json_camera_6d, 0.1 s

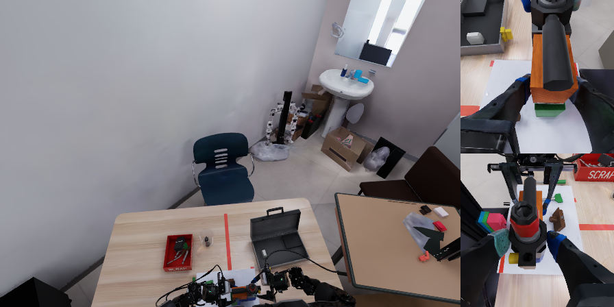R 99 582 982, -87 41 27, -10 -69 71, 42. L 30 622 1011, 91 23 34, 9 71 -70, 38. Camera 1256, -1 -70 -71
{"right": {"position": [0.099, 0.582, 0.982], "rotation": [-0.478, -0.594, -0.647, -0.102, -0.694, 0.713], "gripper": 0.042}, "left": {"position": [0.030, 0.622, 1.011], "rotation": [0.399, -0.670, -0.625, 0.087, 0.707, -0.702], "gripper": 0.038}}

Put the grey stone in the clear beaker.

{"right": {"position": [0.100, 0.582, 0.984], "rotation": [-0.478, -0.596, -0.645, -0.094, -0.695, 0.713], "gripper": 0.062}, "left": {"position": [0.030, 0.622, 1.011], "rotation": [0.400, -0.670, -0.626, 0.086, 0.707, -0.702], "gripper": 0.060}}
